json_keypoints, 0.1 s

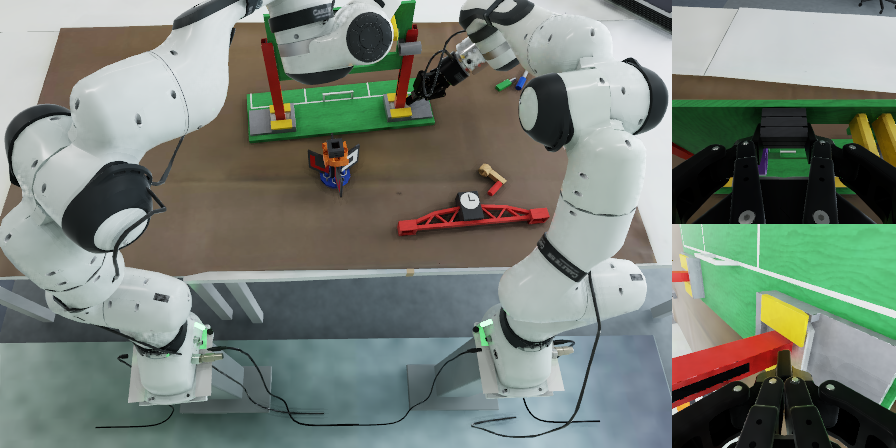R 596 -191 51, -19 74 -64, 17 -62 -77, 0. L 551 -11 354, 77 8 -63, 10 -99 0, 41. Camera -249 16 1089, 42 0 -91, -2 -100 -1
{"right": {"points": [618.1, -280.4, 128.1, 594.1, -185.0, 58.7, 597.4, -197.4, 43.3]}, "left": {"points": [459.2, -20.5, 430.2, 554.6, -41.6, 354.0, 548.3, 19.4, 353.9]}}

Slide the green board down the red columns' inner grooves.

{"right": {"points": [611.9, -268.2, 130.1, 587.2, -172.2, 61.8, 590.3, -184.4, 46.4]}, "left": {"points": [462.5, -24.2, 420.8, 555.5, -25.7, 344.2, 553.3, -4.5, 344.1]}}
